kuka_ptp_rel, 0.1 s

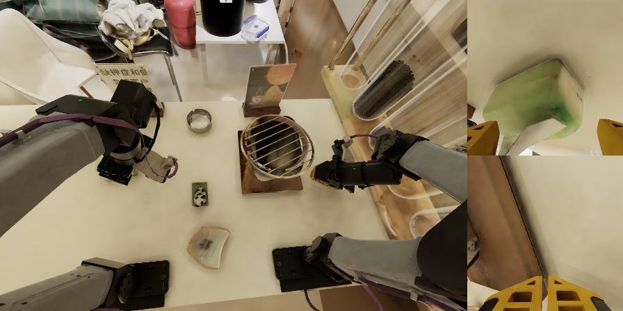R joints -38 88 44 -53 -34 -18, 215 -280 44, 26 51 -82, -31 -76 -57, 0. L joints -16 85 59 -59 -21 98, 270 216 103, 18 33 -93, -92 40 -4, 66. Camera 62 -1 563, 41 -9 -91, -9 -99 6

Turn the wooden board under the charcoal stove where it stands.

R: PTP_REL {A1 0.07, A2 0.60, A3 -0.29, A4 0.76, A5 -0.09, A6 0.16}
L: PTP_REL {A1 -0.30, A2 0.47, A3 -1.65, A4 2.21, A5 -0.41, A6 0.62}
L: GRIP(66.2)
